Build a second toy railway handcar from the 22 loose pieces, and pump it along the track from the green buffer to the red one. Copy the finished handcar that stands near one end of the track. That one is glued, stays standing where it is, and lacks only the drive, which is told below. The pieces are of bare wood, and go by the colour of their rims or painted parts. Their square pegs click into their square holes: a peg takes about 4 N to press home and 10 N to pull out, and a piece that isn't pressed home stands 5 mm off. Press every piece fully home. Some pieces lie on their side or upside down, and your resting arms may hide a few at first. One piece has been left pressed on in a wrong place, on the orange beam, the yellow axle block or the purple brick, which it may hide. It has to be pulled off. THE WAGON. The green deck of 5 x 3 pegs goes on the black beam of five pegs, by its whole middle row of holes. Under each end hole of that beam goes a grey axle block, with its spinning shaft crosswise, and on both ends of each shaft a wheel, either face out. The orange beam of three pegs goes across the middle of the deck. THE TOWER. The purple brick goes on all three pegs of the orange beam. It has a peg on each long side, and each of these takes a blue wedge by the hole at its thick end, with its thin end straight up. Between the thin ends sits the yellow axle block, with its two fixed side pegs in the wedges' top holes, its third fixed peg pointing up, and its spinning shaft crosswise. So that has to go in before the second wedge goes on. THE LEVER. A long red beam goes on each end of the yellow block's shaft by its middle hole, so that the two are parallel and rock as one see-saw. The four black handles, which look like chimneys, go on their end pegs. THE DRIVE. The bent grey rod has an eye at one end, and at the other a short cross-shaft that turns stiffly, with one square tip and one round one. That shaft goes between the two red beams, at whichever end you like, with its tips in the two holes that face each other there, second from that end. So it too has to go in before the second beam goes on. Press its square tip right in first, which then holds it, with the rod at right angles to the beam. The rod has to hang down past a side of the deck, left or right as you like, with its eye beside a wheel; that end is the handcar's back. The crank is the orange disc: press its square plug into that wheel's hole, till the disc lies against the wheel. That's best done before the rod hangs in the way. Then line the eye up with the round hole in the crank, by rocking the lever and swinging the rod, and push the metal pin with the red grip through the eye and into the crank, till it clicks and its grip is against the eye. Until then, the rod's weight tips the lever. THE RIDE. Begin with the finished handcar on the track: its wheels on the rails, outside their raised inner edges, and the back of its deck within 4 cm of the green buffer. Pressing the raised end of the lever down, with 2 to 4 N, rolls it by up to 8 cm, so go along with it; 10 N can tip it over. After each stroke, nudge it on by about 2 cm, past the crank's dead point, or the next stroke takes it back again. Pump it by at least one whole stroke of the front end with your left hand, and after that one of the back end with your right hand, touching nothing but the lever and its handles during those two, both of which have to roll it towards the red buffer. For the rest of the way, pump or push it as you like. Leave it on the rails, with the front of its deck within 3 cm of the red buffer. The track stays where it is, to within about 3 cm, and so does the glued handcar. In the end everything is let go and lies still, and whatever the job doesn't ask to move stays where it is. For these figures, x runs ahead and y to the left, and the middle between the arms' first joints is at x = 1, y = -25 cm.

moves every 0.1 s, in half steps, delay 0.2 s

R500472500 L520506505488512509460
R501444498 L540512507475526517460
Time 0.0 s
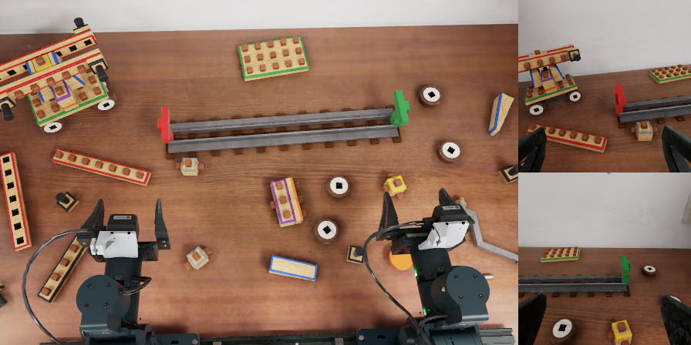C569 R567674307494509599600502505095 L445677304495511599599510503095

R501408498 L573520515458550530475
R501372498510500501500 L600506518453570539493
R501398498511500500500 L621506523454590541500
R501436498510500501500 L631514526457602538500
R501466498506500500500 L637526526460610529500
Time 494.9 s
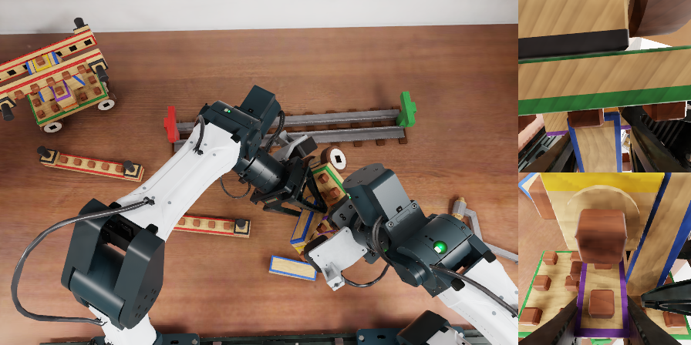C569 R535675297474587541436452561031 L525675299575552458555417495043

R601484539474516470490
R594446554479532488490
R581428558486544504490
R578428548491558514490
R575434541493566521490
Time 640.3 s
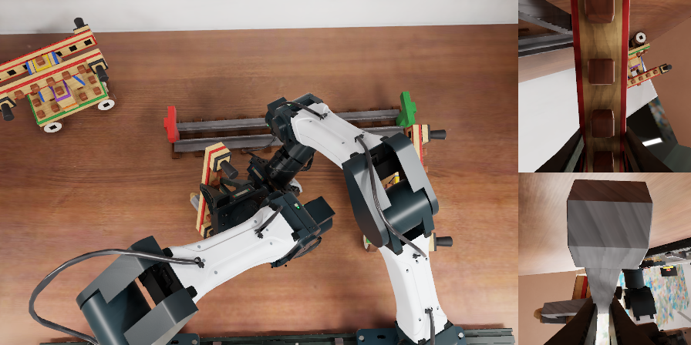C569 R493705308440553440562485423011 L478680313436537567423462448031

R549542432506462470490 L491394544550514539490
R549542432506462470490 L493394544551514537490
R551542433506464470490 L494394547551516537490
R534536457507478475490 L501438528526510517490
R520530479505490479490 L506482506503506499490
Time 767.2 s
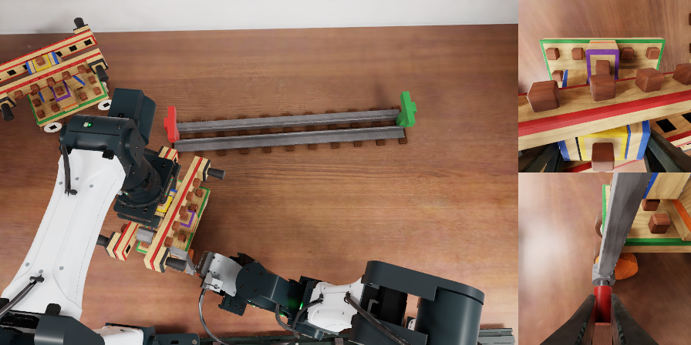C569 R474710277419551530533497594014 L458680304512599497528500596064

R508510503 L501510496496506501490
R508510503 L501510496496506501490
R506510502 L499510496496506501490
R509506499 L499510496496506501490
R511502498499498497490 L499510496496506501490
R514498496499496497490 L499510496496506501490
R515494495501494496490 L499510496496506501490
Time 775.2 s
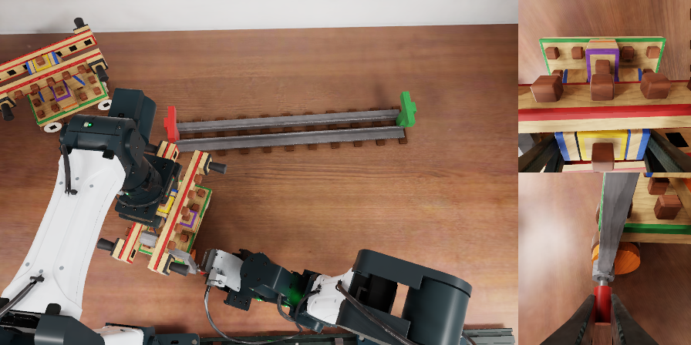C569 R475714278419553524528498596014 L459680304514599496528500596064

L494510498497504503490
R499496497 L494510498495504502490
R499496497 L494512498497504503490
R499496497 L494510498497504503490
L495510496495504502490
L495512496495504502490
L494512498497504503490
L494510498497504503490
L495510496495504502490
L494512498495504502490
L494510498497504503490
L494510498497504503490
L494510498497504503490
L495512496495504502490
R494492498503504503490 L495510496495504502490
R488484498504506506490 L495510496497504503490
R489486502502506505490 L494510498497504503490
R490488509501506504490 L494510498495504502490
R491484507500504506490 L494510498495504502490
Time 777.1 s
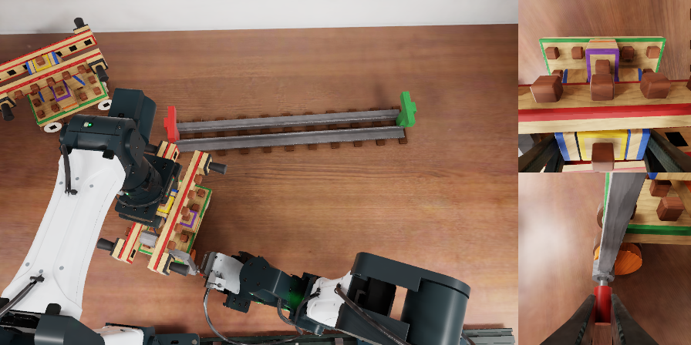C569 R475714278419553527529496596014 L459680304514599496529500596064

R489482502500502506490 L494510498497504503490
R489486500500502506490 L494510498497504503490
R487488500500502506490 L494512498497504503490
R489490500500502506490 L494510498497504503490
R490492505 L495510496495504502490
R487488506500502506490 L494510498497504503490
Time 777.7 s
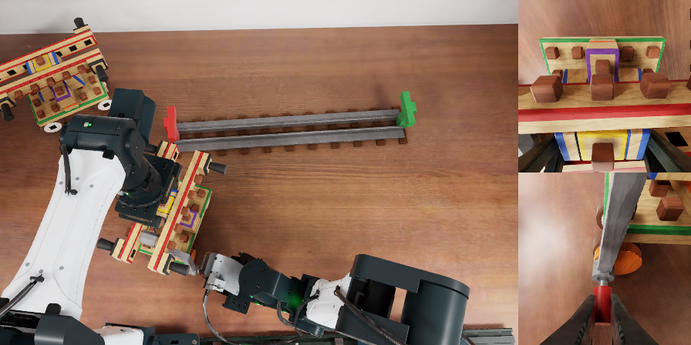C569 R475714278419552528530496595014 L459680304514599496529500596064

R483486507500500506490 L494510498497504503490
R478484507500500506490 L494512498497504503490
R473482510499500508490 L494512498495504502490
R464470513500500511490 L495510496495504502490
R454460516503500516490 L494510498497504503490
R452458515503500516490 L494510498497504503490
R452458517503500516490 L494510498497504503490
R452458517503500516490 L494510498495504502490
R452458517503500516490 L494510498495504502490
R454458518503500516490 L494510498497502503490
R454458518502500518490 L494510498
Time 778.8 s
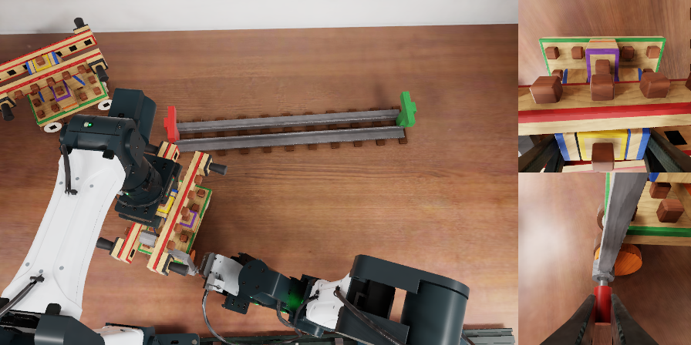C569 R474713278419552528530496595014 L459680304514599496529500596064

R454458516502500518490 L495510496
R454458516503500516490 L495510496495502502490
R454458516503500516490 L494512498495502502490
R454458516503500516490 L494510498
R459460515503502516490 L497510497
R461462514503502516490 L497510497
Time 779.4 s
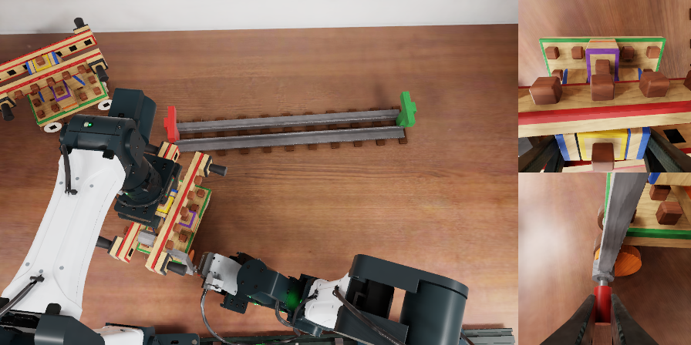C569 R473713278419552527530496595014 L459680304513599496531500595064

R461462514503502516490 L499510497
R469470510502500511490 L499510497
R477476507501500509490 L499510497
R481480506500502506490 L499510497
R486482504 L499510497
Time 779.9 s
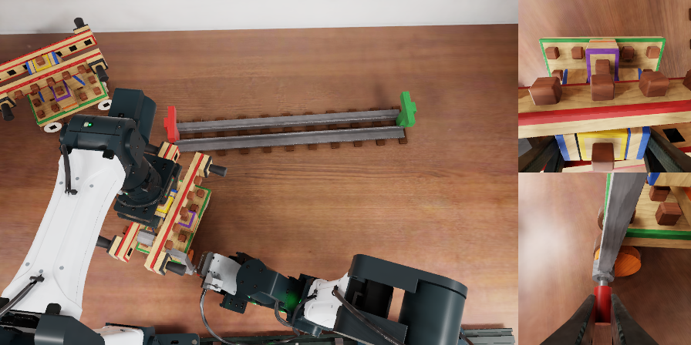C569 R473713278419552527530496595014 L459680304513599496531500595064

R489486502501502504490 L499510497
R494490500499502502490 L499510497
R494490500 L499510497
R496494499 L499510497
R501496498498500499490 L499510497
L499510497
R501496498 L499510497
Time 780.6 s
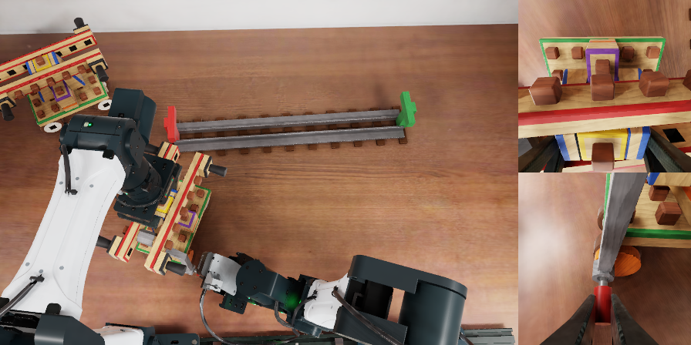C569 R473713278419552528531496595014 L459680304513599496531500595064

R501496498 L499510497
L499510497
L499510497
R500496500 L499510497
R500496500 L499510497
R498496499 L499510497
R498496499 L499510497
L499510497
L499510497
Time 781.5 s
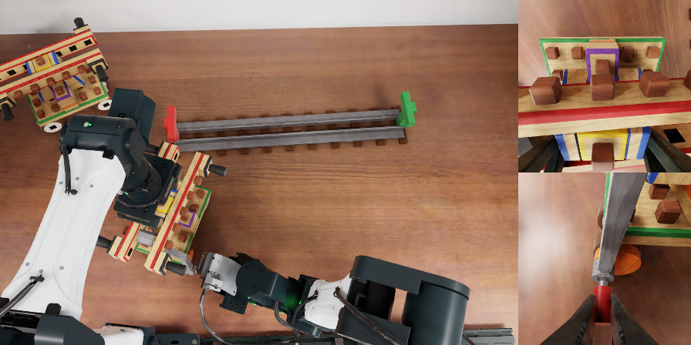C569 R473713277419552528531497595014 L459680304513599496531500595064

L499510497
L499510497
R500498500 L499510497
R503500499501502503490 L499510497
R507500498 L499510497
R510502495499504502490 L499510497
R515506495 L499510497
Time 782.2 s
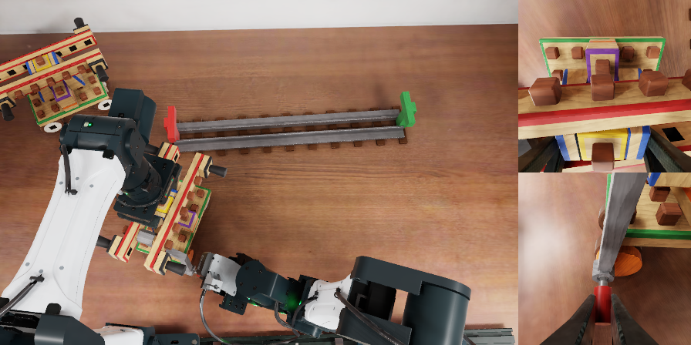C569 R473712277419551528531497595014 L459680304513599496531500595064

R517508495 L499510497
R522512510 L499510497
R524514521 L499510497
R525516519 L499510497
R526518524 L499510497
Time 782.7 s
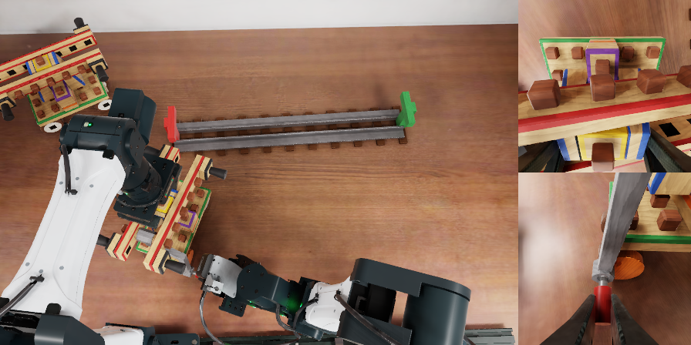C569 R473711277418550528532498595014 L459680304513599496531500595064

R524520521 L499510497
R526520522 L499510497
R524522515 L499510497
R524524517502502494490 L499510497
R526524522502502494490 L499510497
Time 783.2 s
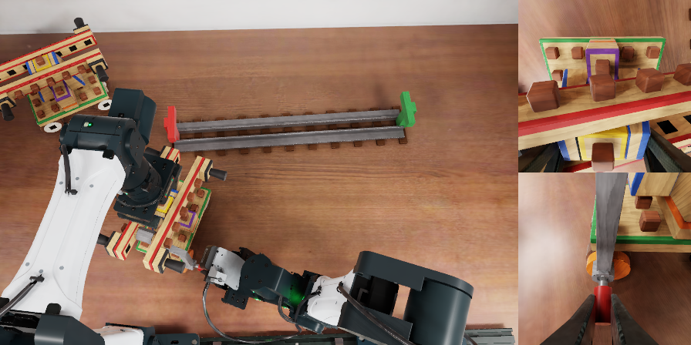C569 R474711280417549528531499595014 L459680304513599496531500595064

R524526521501502492490 L499510497
R523526519501502492490 L499510497
R521526512500500494490 L499510497
R520526509500500494490 L499510497
R519526507500500494490 L499510497
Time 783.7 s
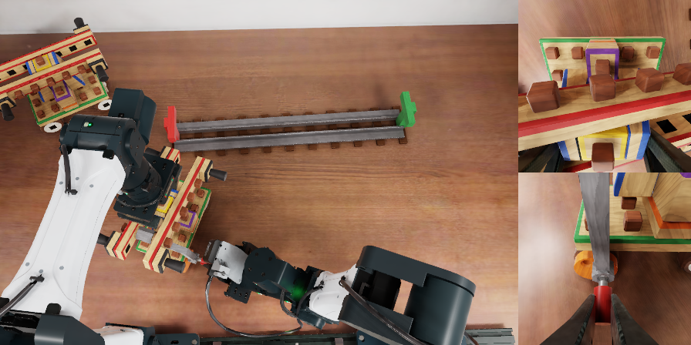C569 R475711283418549530533498594014 L459680304513599496531500595064

R518528504498500493490 L499510497
R518528504498500493490 L499510497
R518528504498500493490 L499510497
R518526504498500493490 L499510497
R517526500498498493490 L499510497
R516526497498498493490 L499510497
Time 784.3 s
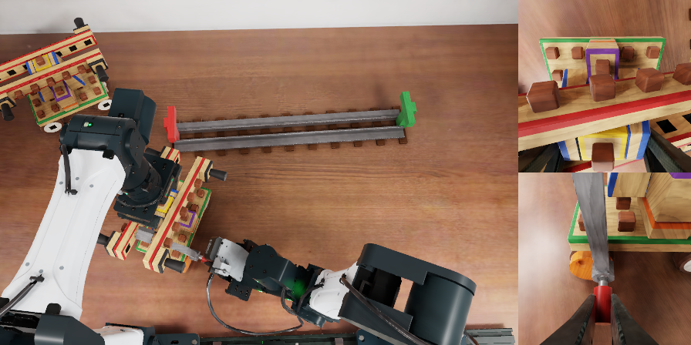C569 R476711284418548530534498594014 L459680304513599496531500595064

R512522496498498493490 L499510497
R508514496 L499510497
R506510496 L499510497
R505508498 L499510497
R505506498 L499510497
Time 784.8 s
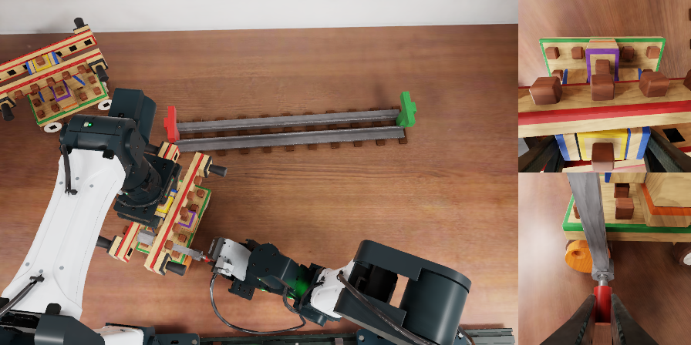C569 R477713284418550530533497594014 L459680304513599496531500595064

R503504499 L499510497
L499510497
L499510497
L499510497
R495498490 L499510497
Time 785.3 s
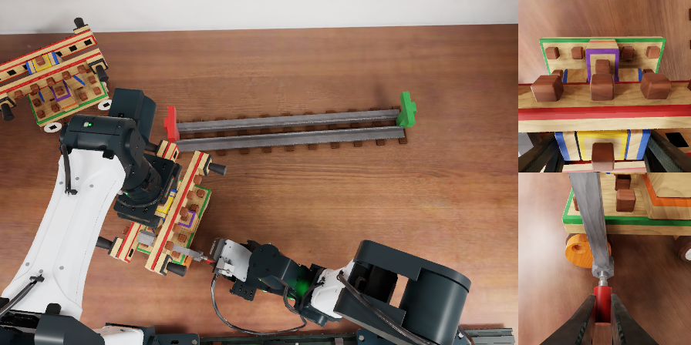C569 R478714284419551529533498594014 L459680304513599496531500595064

R493496483 L499510497
R492494480 L499510497
R491492478 L499510497
R491488478 L499510497
R491486482501504504490 L499510497
R493484485501506504490 L499510497
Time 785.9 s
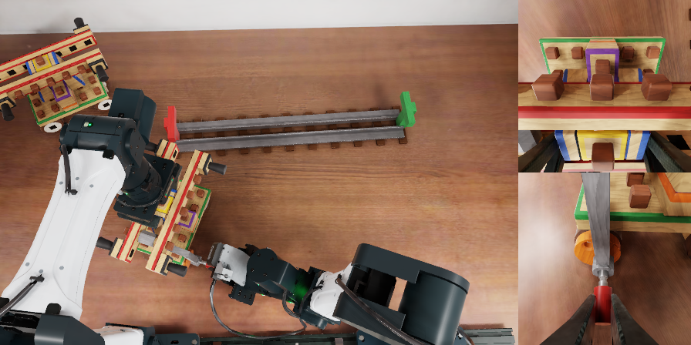C569 R477715281419552528531497595014 L459680304513599496531500595064

R489480488501506504490 L499510497
R486476491502506507490 L499510497
R486474493501504509490 L499510497
R486470497501504509490 L499510497
R486470497503504510490 L499510497
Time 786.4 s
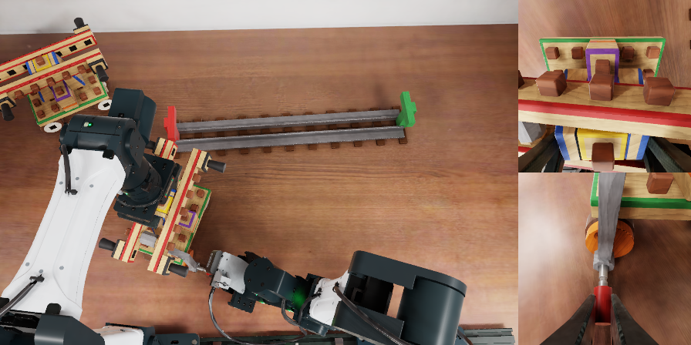C569 R477716278421554528532497595014 L459680304513599496531500595064

R485470499503504510490 L499510497
R486470497503502510490 L499510497
R485470499503502510490 L499510497
R485470499503502510490 L499510497
R487470500503502510490 L499510497
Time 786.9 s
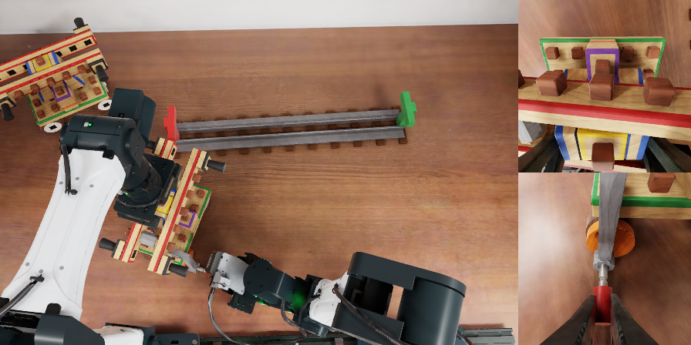C569 R477716278421555528532497595014 L459680304513599496531500595064

R489474502501502509490 L499510497
R492482504502502507490 L499510497
R494490504 L499510497
R497496503 L499510497
L499510497
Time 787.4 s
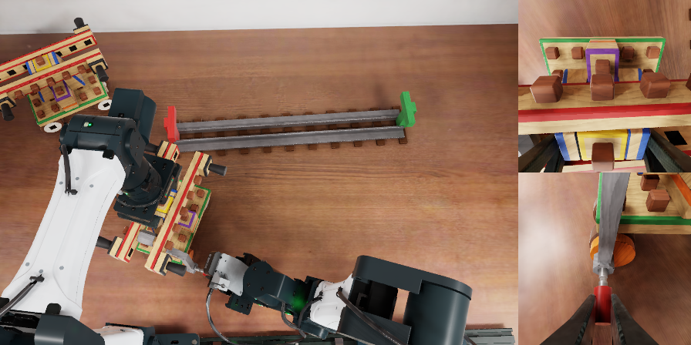C569 R476713278419551529533498594014 L459680304513599496531500595064

L499510497
L499510497
L499510497
L499510497
L499510497
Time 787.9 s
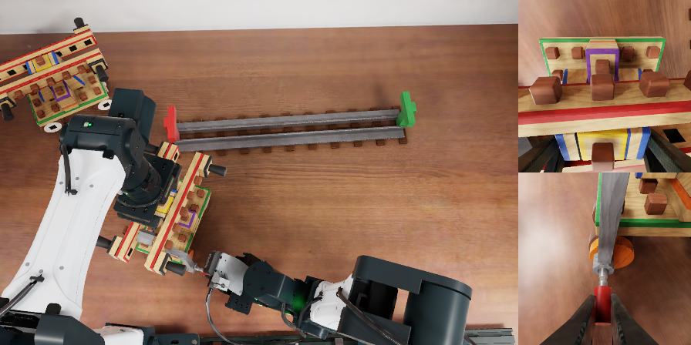C569 R476713278419551530533498594014 L459680304513599496531500595064

L499510497
R496498501 L499510497
R491494501 L499510497
R487494502 L499510497
R484492503 L499510497
R483492505 L499510497
R483492505 L499510497
R482492504 L499510497
R479490505 L499510497
R479490505503500503490 L499510497
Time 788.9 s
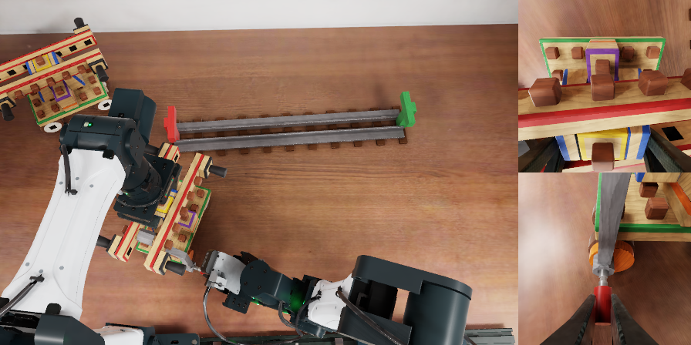C569 R475713278420552530533498594014 L459680304513599496531500595064

R479488505 L499510497
R479488505 L499510497
R477488507 L499510497
R477488507 L499510497
R479488505502500505490 L499510497
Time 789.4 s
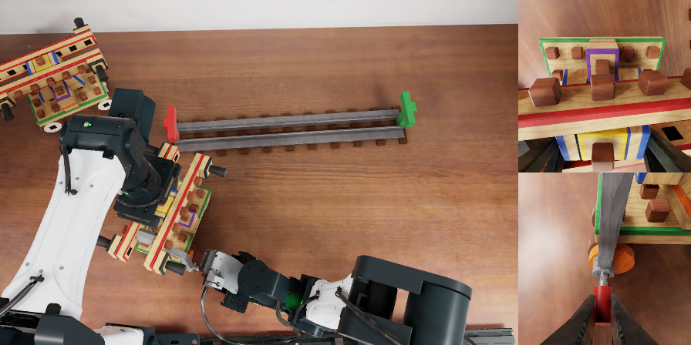C569 R474713279420552530533497594014 L459680304513599496531500595064

R479488505502500505490 L499510497
R479488505 L499510497
R479488505 L499510497
R481488506 L499510497
R481488506 L499510497
R481488506 L499510497
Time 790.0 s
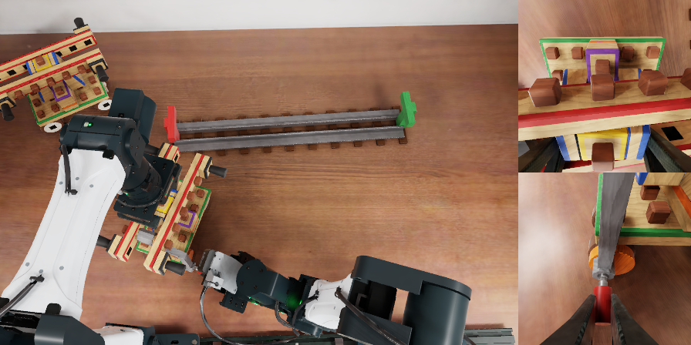C569 R474713279420552530533497594014 L459680304513599496531500595064

R493494502 L499510497
R504500499501498504490 L499510497
R507502498 L499510497
R512502496 L499510497
R518508496 L499510497
R518508496 L499510497
R518506496 L499510497
R518504496 L499510497
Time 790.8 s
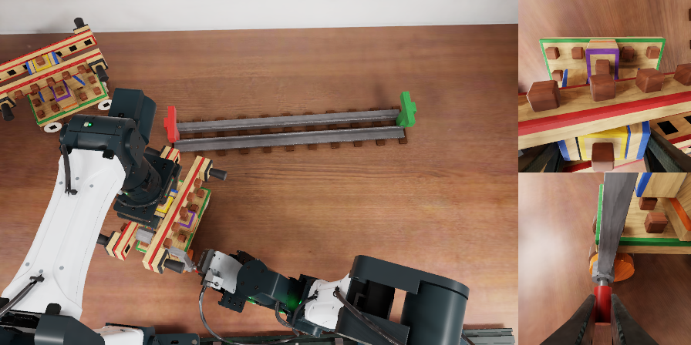C569 R473711279418549530533497594014 L459680304512599496531500595064

R518502498 L499510497
R516502497 L499510497
R511502498 L499510497
R509500499 L499510497
R506500502 L499510497
R501498503 L499510497
R499496502 L499510497
R497496503 L499510497
R496494505 L499510497
R496492505 L499510497
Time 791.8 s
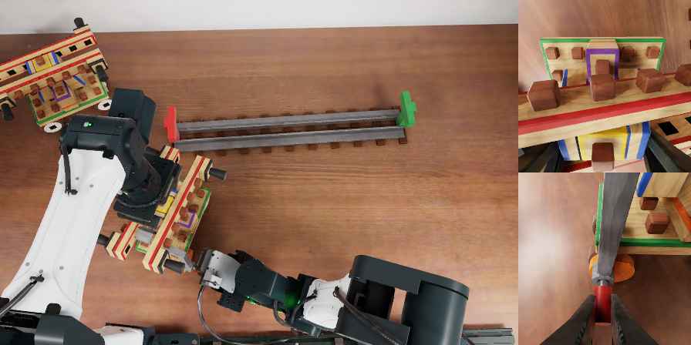C569 R472711279419550530533497594014 L459680304512599496531500595064

R496492505501498503490 L499510497
R495490502 L499510497
R495492502 L499510497
R496492505 L499510497
R496492505 L499510497
R496492505 L499510497
R496490505 L499510497
R495492502 L499510497
R495492502 L499510497
R496492501 L499510497
R496492501 L499510497
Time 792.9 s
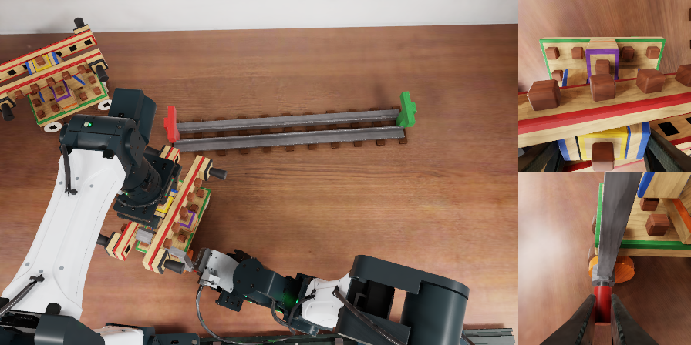C569 R472711279419551530533497594014 L459680304512599496531500595064

R496492501 L499510497
R493492502 L499510497
R490492503 L499510497
R486490504 L499510497
R485490505 L499510497
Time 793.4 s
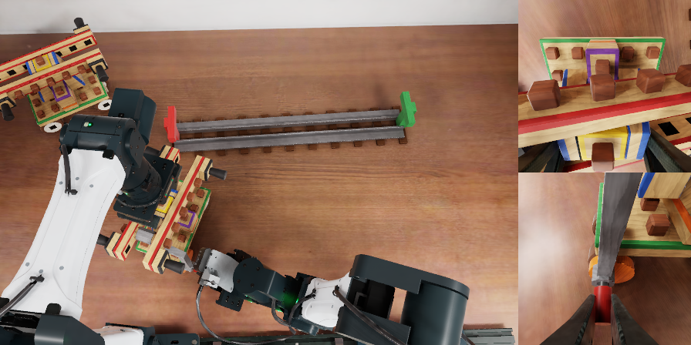C569 R472711279419551530533497594014 L458680304512599496531500595064

R483490505 L501510496494498500490
R483490507 L501510496494496500490
R483490507 L501510496494496498490
R483490507 L503510497494494498490
R485490507 L503510497494494498490
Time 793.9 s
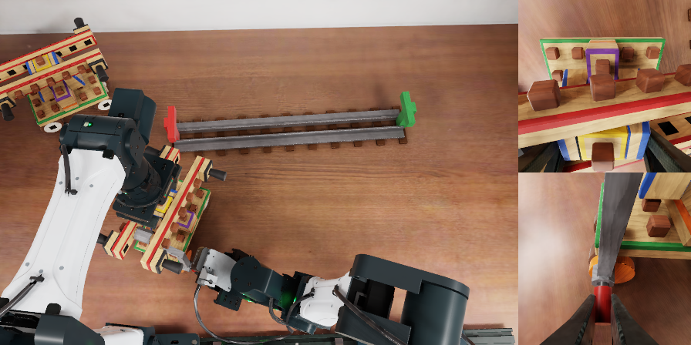C569 R471711279419551529532497595014 L458680304511599496533500594064

R485490507 L503510497494494498490
R485490505 L503510497494494498490
R485490505 L504510495494494498490
R485490507 L504510495494494498490
R485490507 L504510495494494498490
R485490505 L504510495494494498490
R485490505 L504510495494494498490
R485490505 L504510495494494498490
R485490505 L504510495494494498490
R485492505501504504490 L502516494492494499490
R484496503501508503490 L501522492489494500490
R486496504499508502490 L499528491487494502490
R485494505501508503490 L498532489486494504490
R483492507501506503490 L498532489487494502490
R478490507501506503490 L496532488487494502490
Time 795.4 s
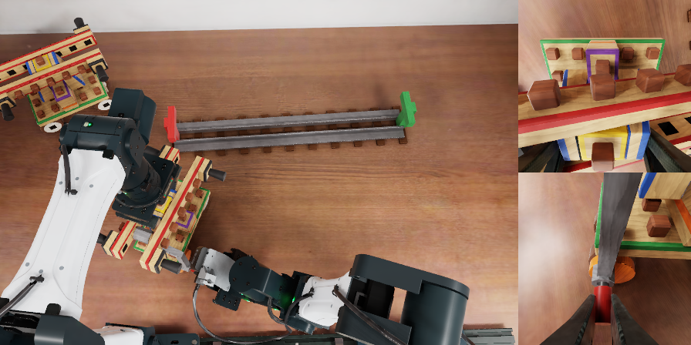C569 R471711279419552529533498595014 L458680304511599497533500594064

R476488509501506503490 L498532489487494502490
R473488510501506503490 L498532489485494501490
R476488509504506508490 L500532489485494501490
R478490507505506510490 L502532488485494499490
R480490508504502506490 L503530486485494499490
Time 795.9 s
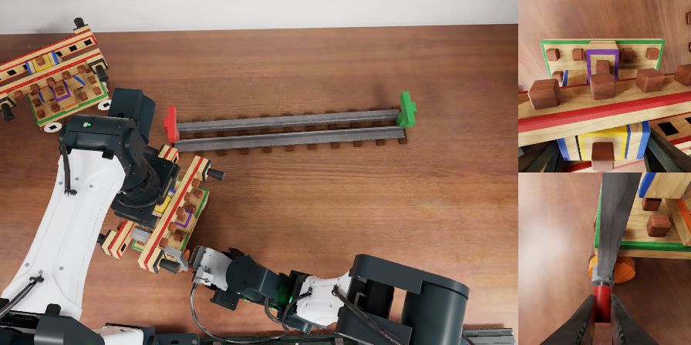C569 R470711280420553529533498594014 L457680304509600497534500594064

R484490509502500501490 L505530487486492497490
R485486507501502498490 L505530487486492497490
R483484505499506496490 L505532485484492497490
R486486504501510503490 L507532486484492497490
R485486505504512508490 L507532486484492497490
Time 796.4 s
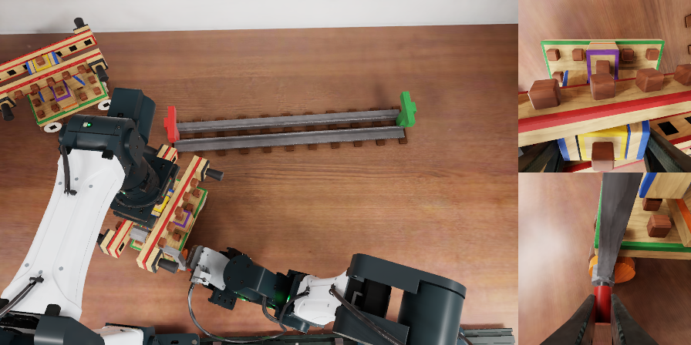C569 R469711280421554529533498594014 L457680304508600497534500594064

R487488506504508508490 L507530486484492497490
R489488507504504508490 L507532486484492497490
R489488507504502508490 L507532486484492497490
R489490507504502508490 L507530486484492497490
R488490504504502508490 L507530486484492497490
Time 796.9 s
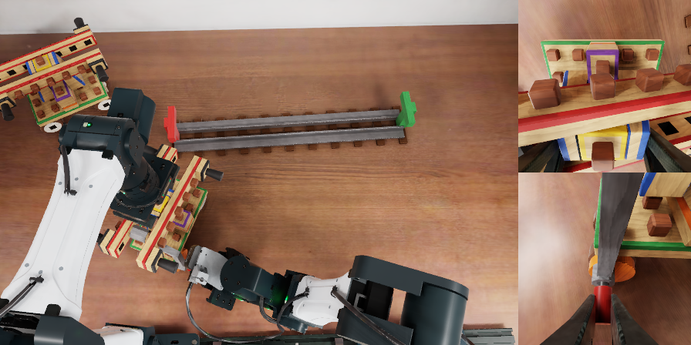C569 R469711280421554530534498594014 L456680304508600497534500594064

R490490505504504508490 L507530486484492497490
R490488505504504506490 L509530486485492495490
R490488505504504506490 L509530486485492495490
R492488506504504506490 L509530486485490495490
R492488506504502506490 L509530486485490495490
R492488506504502506490 L509530486485492495490
R490488505504502506490 L509530486484492497490
R492492504504504508490 L508532484482492496490
R493498502504506508490 L508534484482492496490
R496500501504506508490 L508536482482492496490
R500502500502508505490 L510538478480490495490
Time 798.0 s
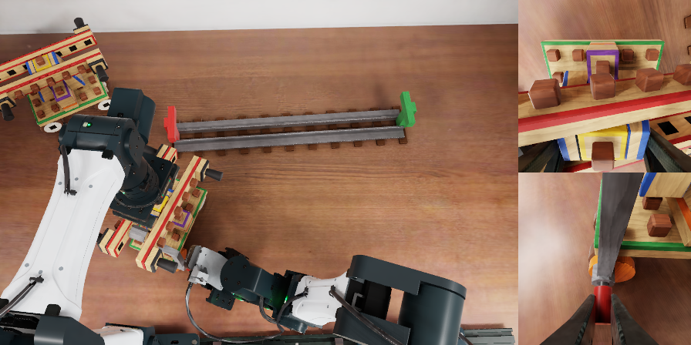C569 R468711280420553530534498594014 L456680305507600498535500594064

R500502500502506505490 L510540478480490495490
R502502501503506503490 L510542478480490497490
R503502499501506503490 L508542477480490497490
R504502499501506503490 L508544477478490497490
R504502499501506503490 L506544477478490497490
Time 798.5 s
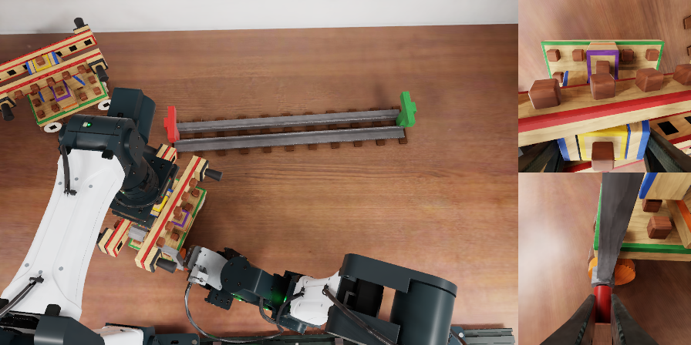C569 R467712280420551530534498594014 L456680305507600498535500594064

R504500499501506503490 L508544477478490497490
R507502498 L509544475478490497490
R507500498 L509544475480490497490
R507502498 L508544477480490497490
R504502499 L507544475478490497490
